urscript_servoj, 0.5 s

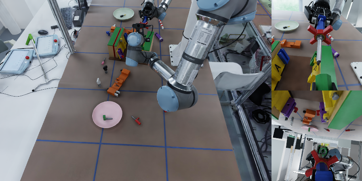R joints 28 -75 96 12 104 188, 356 -88 276, 16 97 -20, -98 14 -12, 26. L joints -40 -115 -95 -162 -137 -7, 374 93 236, -15 -78 -61, -99 11 10, 31. Camera 377 1112 1026, 3 -58 -82, -100 -4 0
servoj([0.4924, -1.3048, 1.6724, 0.2114, 1.8107, 3.2840]) # right
rq_move(178) # right
servoj([-0.7017, -2.0006, -1.6664, -2.8288, -2.3944, -0.1284]) # left
rq_move(165) # left

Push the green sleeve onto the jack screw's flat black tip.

rq_move(255) # right
servoj([-0.6924, -1.9986, -1.6618, -2.8781, -2.3387, -0.0695]) # left
rq_move(254) # left
